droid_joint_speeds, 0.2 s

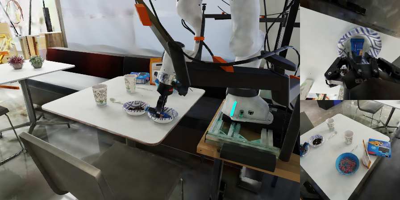R joints -11 15 26 -154 -95 173 93, 334 184 29, 20 5 -98, -23 97 0, 64. Camera -62 979 464, 46 -81 -38, -87 -49 0

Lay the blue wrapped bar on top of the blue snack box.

[0.00, 0.00, 0.00, 0.00, -0.01, 0.00, 0.01, 0.74]
